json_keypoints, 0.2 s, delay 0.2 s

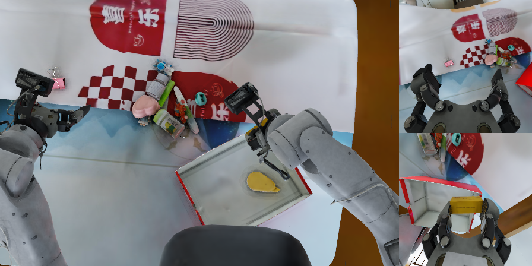R 423 -91 175, 24 20 -95, 67 -74 1, 67. L 452 362 225, 77 -19 -61, -25 -97 -2, 121. Camera 189 32 1287, 19 2 -98, 8 -100 0
{"right": {"points": [394.9, -115.0, 288.6, 394.1, -58.8, 174.0, 452.9, -123.3, 175.2]}, "left": {"points": [359.9, 384.5, 298.0, 434.6, 293.9, 223.4, 469.8, 430.0, 225.9]}}

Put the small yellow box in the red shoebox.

{"right": {"points": [356.3, -99.2, 204.3, 375.9, -59.9, 90.3, 400.2, -98.7, 90.3]}}
